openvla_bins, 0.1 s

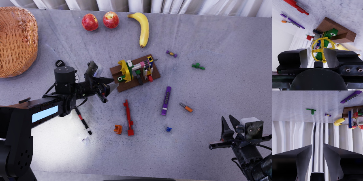R 280 89 579, -12 -72 69, -99 12 -5, 21. L -88 -28 726, 81 -23 53, -55 -58 60, 31. Camera 766, 0 -34 -94

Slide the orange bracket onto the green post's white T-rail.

128 128 128 128 128 128 62 127 137 125 103 127 116 95
